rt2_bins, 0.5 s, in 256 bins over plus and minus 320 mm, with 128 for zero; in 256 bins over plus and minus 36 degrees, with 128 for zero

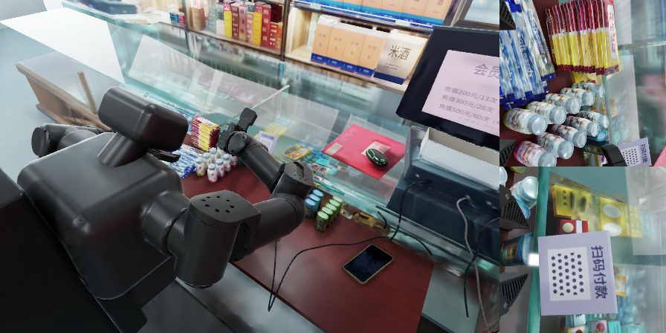R 571 113 87, 63 15 -76, 10 -99 -11, 49. L 370 342 113, 78 -22 -59, -26 -97 2, 108. Camera -178 -465 866, 59 46 -67, 62 -78 0

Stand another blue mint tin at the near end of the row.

0 133 129 122 128 127 127 185 128 128 128 128 128 128 0
